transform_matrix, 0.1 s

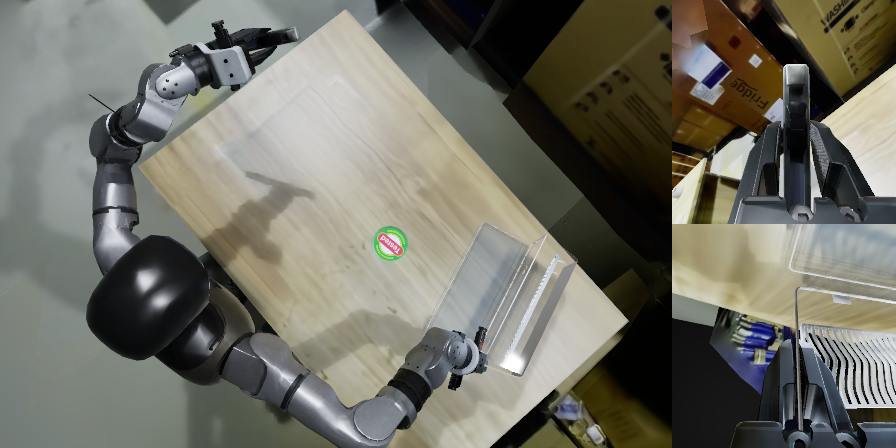R 206 -479 87, 14 -66 -74, 96 27 -6, 2. L 412 128 345, 90 -34 -27, -43 -63 -64, 21. Camera 148 -177 1027, 13 9 -99, 57 -82 0
right matrix: -0.244 0.960 0.139 0.206 0.704 0.274 -0.655 -0.479 -0.667 -0.062 -0.742 0.087; gripper: 0.002
left matrix: -0.045 -0.431 0.901 0.412 -0.697 -0.632 -0.337 0.128 0.715 -0.644 -0.272 0.345; gripper: 0.021

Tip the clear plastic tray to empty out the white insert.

right matrix: -0.210 0.966 0.148 0.207 0.613 0.248 -0.750 -0.491 -0.761 -0.067 -0.645 0.093; gripper: 0.000
left matrix: -0.046 -0.431 0.901 0.412 -0.697 -0.632 -0.338 0.128 0.715 -0.644 -0.271 0.345; gripper: 0.000
